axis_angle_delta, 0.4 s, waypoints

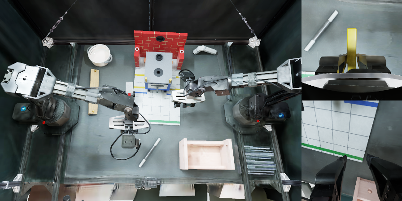R 21 -130 82, -6 26 -96, 7 -96 -27, 37. L -115 99 127, -31 9 -95, -3 99 10, 16. Camera -256 16 965, 33 -1 -95, -1 -100 1

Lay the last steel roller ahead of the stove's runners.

right position: -9.5 6.7 -0.7; rotation: -0.28 0.42 -0.87 26.6; gripper: 3.8
left position: 3.8 6.3 -4.1; rotation: -0.42 -0.89 -0.18 14.1; gripper: 0.0
